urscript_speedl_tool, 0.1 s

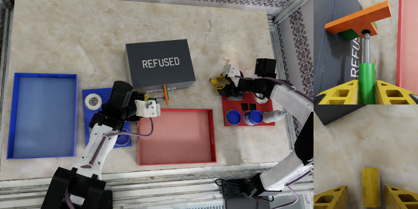R 416 836 291, -66 70 27, 38 1 92, 38. L 108 789 189, 65 64 41, 16 41 -90, 16. Camera 860, 18 96 22, 98 -19 0

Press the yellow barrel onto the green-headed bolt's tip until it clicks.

speedl(in_tool([-0.003, 0.002, 0.021, 0.00, 0.00, 0.00]), a=5) # right
rq_move(149) # right
speedl(in_tool([0.005, -0.002, -0.003, 0.00, 0.00, 0.00]), a=5) # left
rq_move(255) # left
